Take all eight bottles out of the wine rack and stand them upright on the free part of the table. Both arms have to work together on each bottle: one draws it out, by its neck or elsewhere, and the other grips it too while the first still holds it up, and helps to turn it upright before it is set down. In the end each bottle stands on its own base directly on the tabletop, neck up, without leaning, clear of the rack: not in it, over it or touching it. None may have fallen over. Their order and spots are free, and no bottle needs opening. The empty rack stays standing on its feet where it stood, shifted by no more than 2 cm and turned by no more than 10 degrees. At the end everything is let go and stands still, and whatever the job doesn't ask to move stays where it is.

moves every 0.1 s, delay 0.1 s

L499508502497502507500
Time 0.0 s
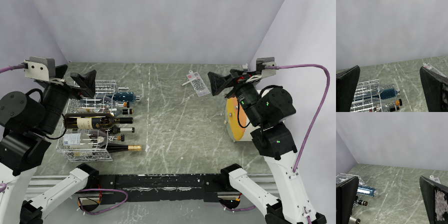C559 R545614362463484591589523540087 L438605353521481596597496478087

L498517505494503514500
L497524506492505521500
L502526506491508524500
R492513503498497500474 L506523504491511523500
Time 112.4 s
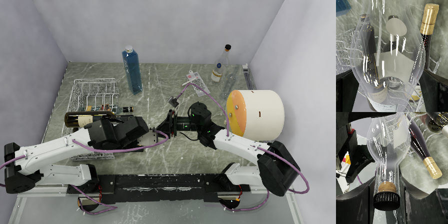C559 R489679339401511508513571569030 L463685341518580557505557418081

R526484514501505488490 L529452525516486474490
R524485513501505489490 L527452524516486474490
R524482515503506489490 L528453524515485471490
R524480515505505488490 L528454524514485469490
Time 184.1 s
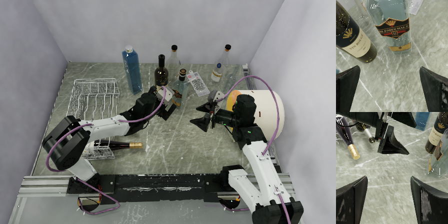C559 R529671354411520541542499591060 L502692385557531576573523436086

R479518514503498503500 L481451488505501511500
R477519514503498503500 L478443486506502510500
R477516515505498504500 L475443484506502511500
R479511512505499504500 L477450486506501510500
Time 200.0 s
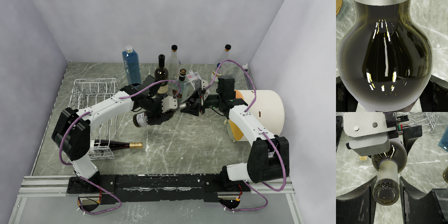C559 R519675367402517505505501600028 L499700369563577511504511401072

R504470494491503492490 L541439511506507461490
R500471494492502493490 L537441509505508460490
R496472496493502493490 L533445508504508461490
R492473498494502493490 L528448507504509462490
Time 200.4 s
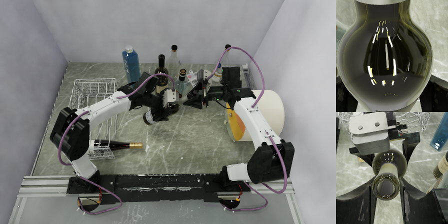C559 R520663368403523510510499599028 L508693371582556507502509400072

R488475500496502493490 L524452506504509463490
R484475503496501494490 L521456506503509463490
R482480506497501495490 L518462506503508465490
R480481508498500496490 L518467506503508467490
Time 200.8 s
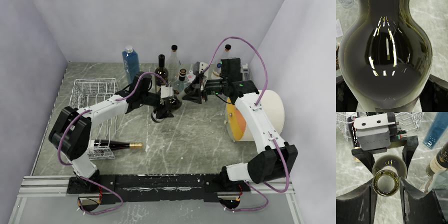C559 R518657370406530515514496599028 L512688372594533502499509400072

R481485509499500497490 L520472506503508469490
R481488510500499498490 L521476505503507471490
R488492510500498499490 L526479504503505474490
R495496509500497500490 L531480504504504475490
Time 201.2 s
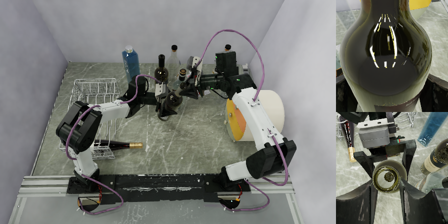C559 R515655373409536519518495598028 L516687375600509497497508400072

R495506506500496501490 L525491502504503481490
R494514502500495502490 L518500499504502487490
R494521500498496502490 L511508497503501493490
R495526498496496501490 L508515496501501497490
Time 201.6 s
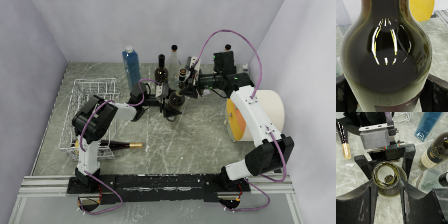C559 R516659376410540520520494598028 L521691377600495495496506400072

R497530496492497499490 L507520493498501500490
R499533494489499497490 L506523492495501502490
R501535492487500495490 L505526491492501504490
R503538490485501494490 L503528491490500505490
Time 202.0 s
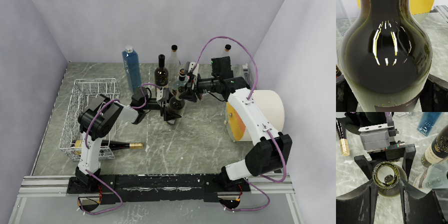C559 R516668376411542519520498598028 L522699376600497494494503400072

R502530491487500495533 L502520494492500504490
R502527492488500495533 L502517494493500504490
R502527492488500495531 L502517495492499504490
R502525492488500495500 L502517495492499504490
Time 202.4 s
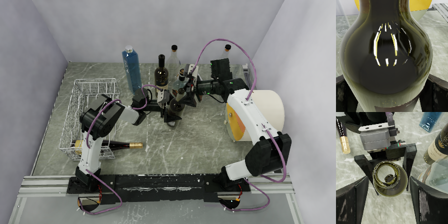C559 R516669375411542519521499598059 L522700376600497494494502400072

R502525492488500495500 L502517495492499504490
R502525492488500495500 L502517495493499504490
R502525493488500495500 L502517495493499504490
R502524493488500495500 L502516495493499504516
R502522493489500495500 L502515495493499504516
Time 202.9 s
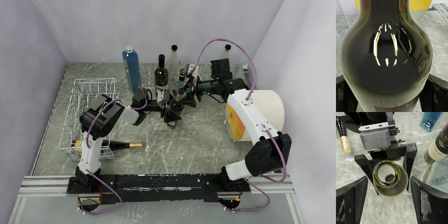C559 R516669375412543519521500598060 L522700376600497494494502400072

R501520494489500495500 L501513496492499504516
R501518494489500496500 L502505497495499502500
R510510494491500496500 L491494500
R518502494493500497500 L481490501
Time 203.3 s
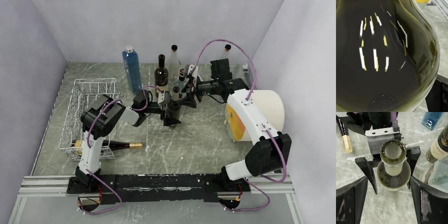C559 R517669374412543518520501598060 L522705375600501495495495400086

R518502494494500497500 L482489500
R520497494496500498500 L479480501
R519498490496499499500 L481470500504502497500
R519495489496499499500 L481466499505502497500
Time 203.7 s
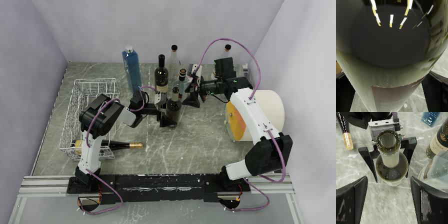C559 R521668374412544518521502598060 L516708375600503496497491400086

R518493489497499499500 L483466500505502497500
R514494488497498499500 L486471499504502498500
R512497488496498499500 L489477498504502498500
R511499489496498499500 L490479498504502498500
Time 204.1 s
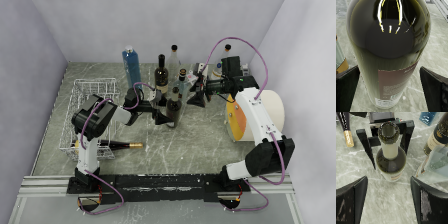C559 R525665373412543519521501598060 L511703375600502496496491400086

R511499490496498499500 L490479498504501498500
R510498491496499499500 L490478499505501498500
R510497491496499499500 L490477499505501498500
R507499491495499499500 L493477500506501497500
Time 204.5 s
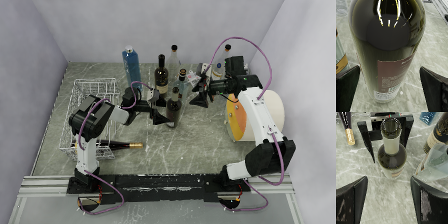C559 R528664372411543518520500598060 L508702375600503496496490401086

R505500492495499499500 L495480500506501497500
R503502492495499499500 L497482499505501498500
R503503493495499499500 L498482499506501498500
R503502494495499499500 L499482500506501498500
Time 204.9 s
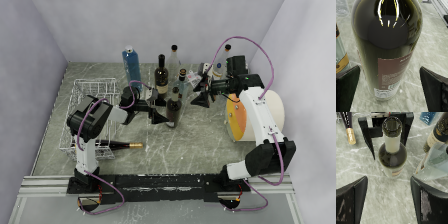C559 R528663371411543518520500598060 L507702375600503496496489401086

R503502494495500499500 L499481500506501497500
R503502494495500499500 L499481500506501497500
R503503495495500499500 L499481500506501497500
R503503495495500499500 L499481501506501497500
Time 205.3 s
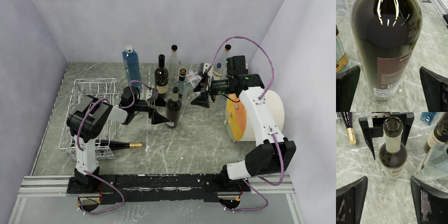C559 R528663371411543518520500598060 L507702375600503495496489401086

R503503495495500499500 L499481501506501497500
R503503495495500499500 L499481501506501497500
R503503495495500499500 L499480501506500497500
R503503495495500499500 L499481501506500497500
R502503496496500500500 L499482501506500497500
R501504498496500500500 L499484501505500497500
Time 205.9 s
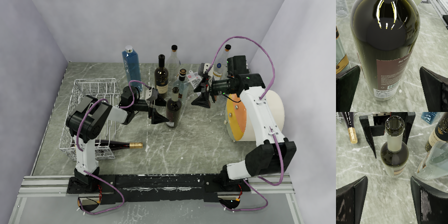C559 R529663370411543517520501598060 L507701375600503495495490401086

R500504499497500500500 L499486501505500498500
R500504499 L499486501505500498500
R500504499 L499486501505500498500
R500504499 L499486501505500498500
R500504499 L499486501505500498500
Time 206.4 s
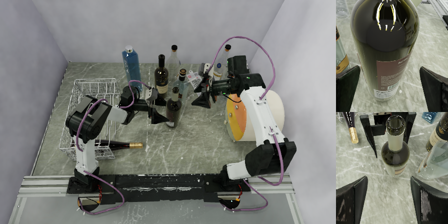C559 R529663370411543517520502598060 L507700375600503495495491401086

R500504500 L499488501504500498500
R500504500 L499491501503500498500
R500504500 L500493501503500499500
R500504500 L500493501503500499500
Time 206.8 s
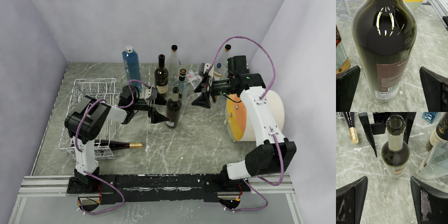C559 R529663370411543517520502598060 L507699375600502495496492400086

R500504500 L500493501503500499500
R500504500 L500493501503500499500
R500504500 L500493501503500499500
R500503501 L500493501
R500503501 L500494501
R500503501 L500494501
R500502501 L500495501
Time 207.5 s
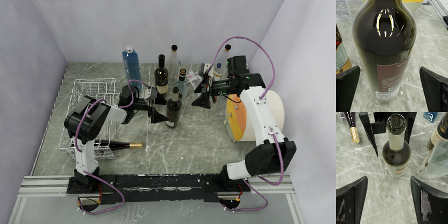C559 R529663370411544516520503598060 L507698375600502495495493400086

R500502501 L500496501
R500502501 L500496500
R500502501 L500496501
R500502501 L500496501
R500502501 L500496501
L500497500
L500497500
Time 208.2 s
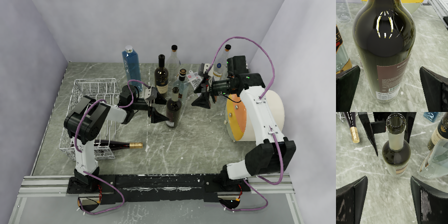C559 R529664370412544516520504598060 L507698375600502495495494400086

L500497500
L500497501
L500497501
R509496489502497503500 L494493500501500502500
R518491477503495506500 L489490500501500505500
R519490476503495506500 L489489500501499505500
R507497465504493507500 L488490499500499507500
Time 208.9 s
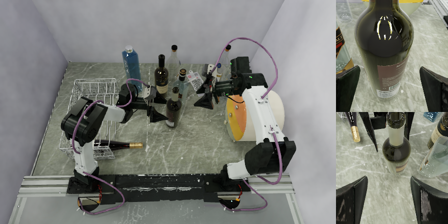C559 R533664369410541516520504598060 L505696375600503496496495400086

R493504456506490508500 L489494499499500508500
R488508453507490509500 L490498499498500509500
R483514457505492508500 L489493501499499509500
R478518464505492508500 L488490499500499509500
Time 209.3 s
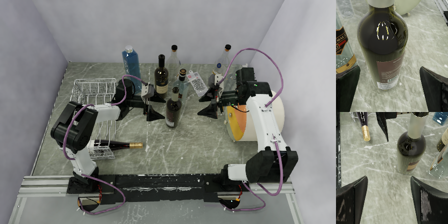C559 R534666358407535512514503599060 L502693374599510497498496400086

R478518474504494506500 L489491499500499508500
R477519480503495506500 L487489499500499510500
R477519485503496506500 L485489499499498512500
R474524486502496506500 L481486497499497515500
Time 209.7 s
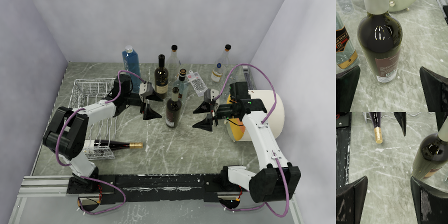C559 R528673348405530507508501600060 L498688373598517497498497400086

R473525488502497505500 L478485494499497516500
R473523492503498505500 L474485490499497518500
R473522496504499505500 L471488487498497520500
R473524500504500504500 L466490481498496523500
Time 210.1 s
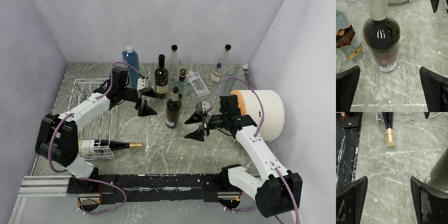C559 R520683341403525500500504600060 L492681372596529501501500400086

R473524503505501504500 L462491476498496525500
R480515508505503503500 L470497479497497520500
R481513510506504503500 L467501478497497521500
R481514511505504503500 L463507476497496523500
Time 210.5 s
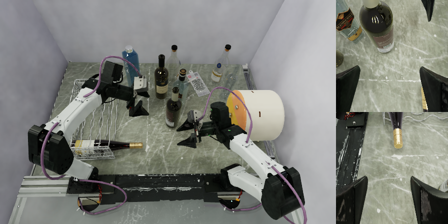C559 R513692339402521496496503600060 L483675366588548505504502400086

R482516508504504502500 L465507479497496521500
R482519507503503502500 L462507478499496522500
R481517509504504503500 L460510478500497522500
R481516508505504504500 L461514479500497521500
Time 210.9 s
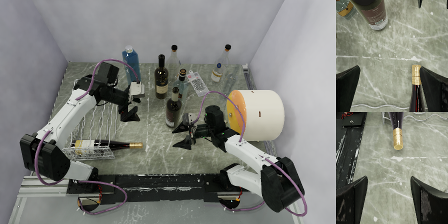C559 R508698338402520494494503600060 L473677359577564507507503400086

R481516508505504504500 L461521481500497521500
R481512509506504504500 L461529482499497521500
R481510511506504505500 L460539481498496522500
R480511510506503505500 L462545485497496522500
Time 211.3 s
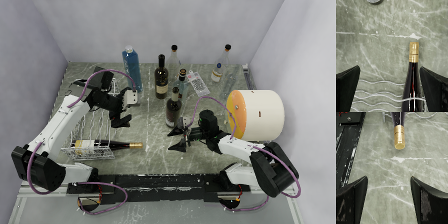C559 R503706338402519492492504600060 L462681354564576511509507401086

R481512509505503505500 L464546489498496521500
R480511509506503505500 L466546493499497520500
R485504508506504505500 L475535498500498515500
R480508509506504506500 L485521503501498509500
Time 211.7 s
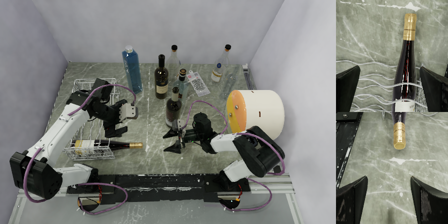C559 R498713339402518490490504599060 L453694348549586511510506401086

R477511509506504506500 L493509507502499505500
R478512509505503505500 L497505507501499503500
R477507510505504505500 L498505504
R477495514508505507500 L498505503
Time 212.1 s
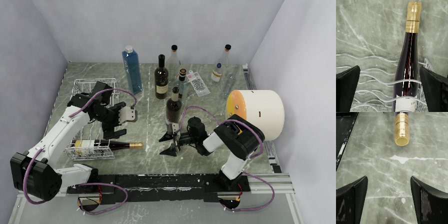C559 R494720338402518488489507599060 L452695349547588513511509401086

R475492515508505507500 L499505503
R477494514506506505500 L499505502
R481494513505506505500 L499505502
R483493512505506504500 L499505502
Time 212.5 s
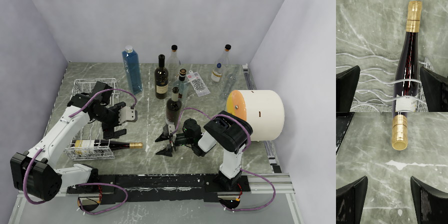C559 R489723339402517488489503599060 L451695349546588513511509401086

R485494511504505504500 L499505502
R485494511504505504500 L499505502
R485495511504505504500 L499505502
R486495510504505504500 L500505502
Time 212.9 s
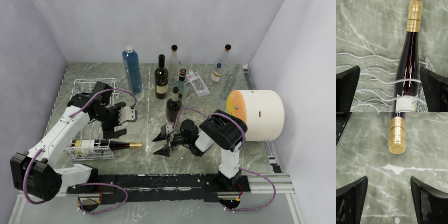C559 R487724340402516489489503599060 L451695350546588513511510401086

R488493509504505504500 L500505501
R490490509504505504500 L500504500
R492489509504505504500 L500503500
R492490509503505503500 L500503500
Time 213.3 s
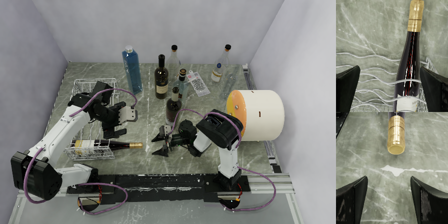C559 R485725340402516489489502599060 L451696350546588513511510401086

R493490508503505503500 L500503500
R493490508503505503500 L500503500
R493490508503504503500 L500503500
R493490508503504503500 L500503500
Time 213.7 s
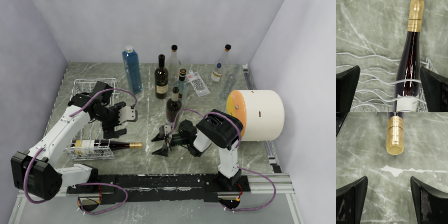C559 R485725340402516490490502599060 L451696350545588513511509401086

R493490507503504503500 L500503500
R493490507503504503500
R493490507503504503500
R493490507503504503500
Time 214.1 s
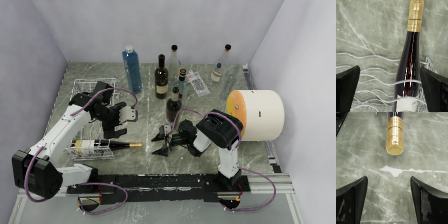C559 R485725340402516490490502599060 L451696350545588513511508401086

R493490507503504503500
R494490507503504503500
R496492506503503503500
R498493505502502502500
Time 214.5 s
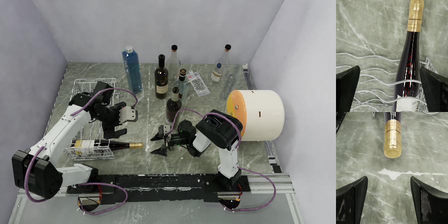C559 R484724341401515492492501600060 L451696350545588512511508401086

R498495503
R499496502
R499496502
R499496501
R499496501
R499496501
R499496501
R499496501
R499496501
R499496501
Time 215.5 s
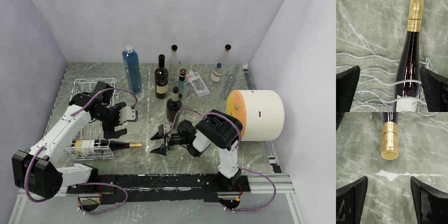C559 R484724342401515493493500600060 L451696350545588512511508401086

R499496501
R499496501
R499497501
R500497500
R500497500
R500497500
R500497500
R500497500
R500498500
R500498500
R500498500
R500498500
R500498500
R500498500
R494502500 L502509501500501500460
R487505500 L504519502500501500460
R473505499 L504527502500501500460
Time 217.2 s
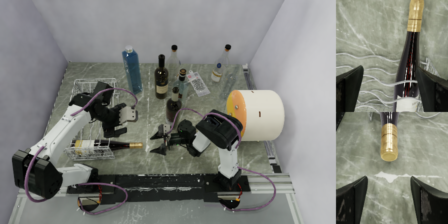C559 R482722342401513493493498600060 L451699350545589512511508401048

R463507499 L504528502501501499460
R469511499497501498500 L504519504503500499464
R472512500496502497500 L503515505503501499480
R476517501495503495500 L503513506504501498500
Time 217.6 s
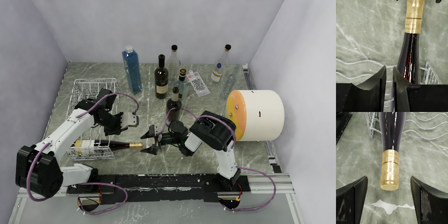C559 R471719341401509491490494599060 L451707349544589510511506401007

R480519501495503494500 L499510505503501499500
R485520499495502494500 L495507503
R495521500495503494460 L492500504
R500522502495503494460 L489499503
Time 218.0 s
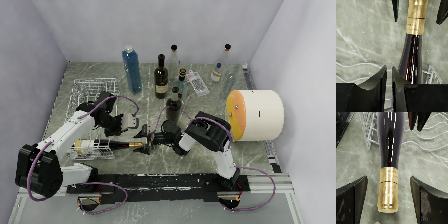C559 R464719341401509492491495599049 L449711350544589512511507401007

R503521501495502494460 L489499500
R504520500496501494472 L488499498
R504521500496501494473 L488499498
R504521500496501494473 L489500497
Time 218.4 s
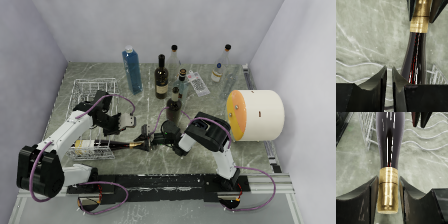C559 R464719341401509493492495600028 L449710351549586512510508401006

R513515500496501494490 L489501496500499503500
R522509501496501495490 L489502496499499504500
R537510500496502495490 L489502496499499504500
R549511499496501496490 L489502496499498504500
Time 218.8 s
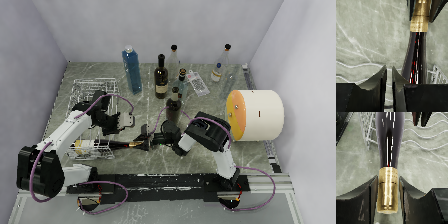C559 R465719341401509493493495600028 L449710351550586512509509401006

R555507499496501496490 L489502496499498504500
R554502499497500497490 L489502495499498504500
R553496498497500497490 L490502495499498504500
R551490498498500498490 L490502494498499504500
